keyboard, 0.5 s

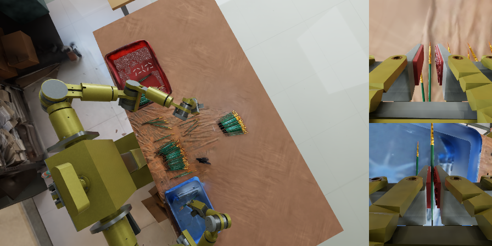R 28 1195 -411, -46 88 -8, -57 -22 79, 4. L 89 1254 194, 21 98 4, 18 0 -98, 15. Camera 1287, 0 100 8, 100 0 0

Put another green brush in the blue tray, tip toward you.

R> a2 f1 s4 k1 e1 x4 L> f5 z2
